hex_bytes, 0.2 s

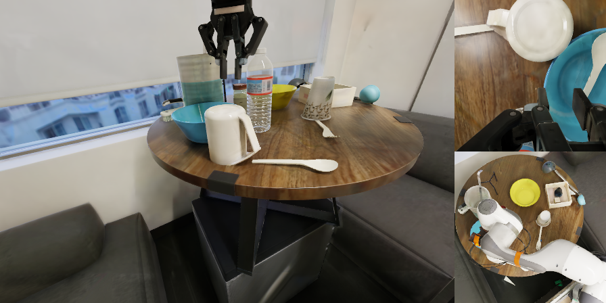R 5 36 403, -8 99 -14, -91 -1 42, 30. Camera 191, -3 48 88, 100 7 0

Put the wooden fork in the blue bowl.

7A859585881879674099E
